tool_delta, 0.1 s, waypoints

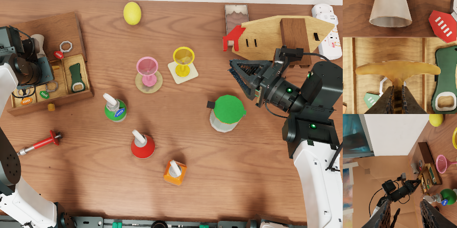R 146 593 312, -75 18 63, 17 98 -8, 29. L -373 794 393, -2 91 40, 96 -9 26, 10. Camera 869, 0 95 32, 100 0 0

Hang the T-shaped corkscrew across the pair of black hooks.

R489507498509487492501 L513545467483503501490
